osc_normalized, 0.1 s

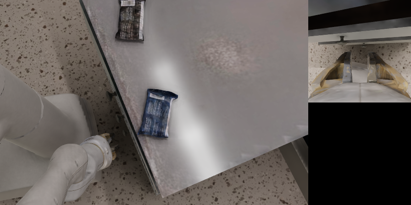R 239 -107 -317, 35 37 -86, 18 -93 -32, 26. Camera 329 -299 625, 6 30 -95, 98 -19 0

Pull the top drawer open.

[-0.012, 0.060, 0.120, 0.016, 0.027, 0.009, 0.49]
